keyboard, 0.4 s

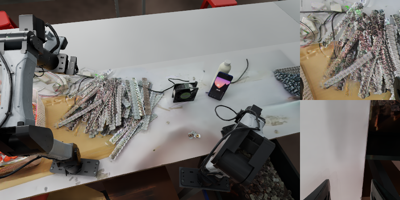R 385 800 323, 6 100 6, 27 4 -96, 45. L -319 519 501, 4 87 49, 100 0 -9, 98. Camera 842, 2 82 57, 100 -3 0

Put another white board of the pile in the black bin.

R> a50 r4 w30 e2 j1
